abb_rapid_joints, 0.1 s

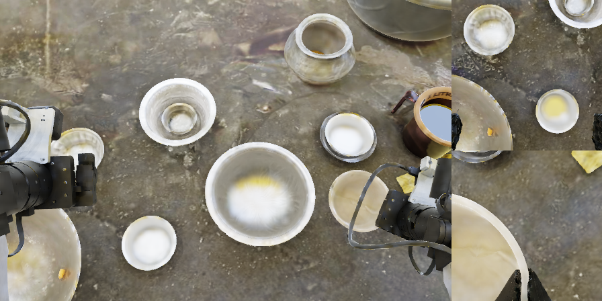R joints -17 61 50 -56 -8 10, 234 -275 132, 41 1 -91, -40 -90 -19, 7. L joints 11 76 98 -85 7 10, 270 264 297, 45 -2 -89, -2 -100 2, 94. Camera 57 34 825, 42 -2 -91, -5 -100 0
T_ROB_R: MoveAbsJ [-16.8,60.8,49.7,-55.7,-7.8,10.3], vmax, fine, tool0;
T_ROB_R: g_MoveTo 7.1;
T_ROB_L: MoveAbsJ [11.3,76.2,97.6,-84.8,6.9,10.2], vmax, fine, tool0;
T_ROB_L: g_MoveTo 94.0;

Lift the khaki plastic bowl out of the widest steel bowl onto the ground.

T_ROB_R: MoveAbsJ [-24.6,59.1,41.0,-46.9,-14.1,2.8], vmax, fine, tool0;
T_ROB_R: g_MoveTo 0.0;
